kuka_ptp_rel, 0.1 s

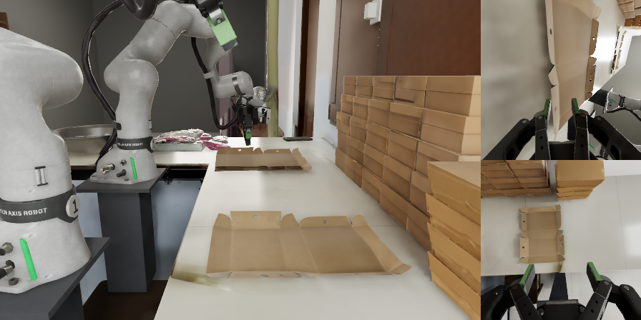R joints -4 -63 -8 -161 -3 126 -5, 344 -338 383, 46 0 -89, -1 -100 -1, 85. L joints 40 39 16 -100 -37 93 72, 391 595 74, 5 -74 -67, 3 -66 75, 36. Camera 357 -843 340, 0 97 -24, 100 0 0

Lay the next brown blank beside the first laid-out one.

L: GRIP(36.0)
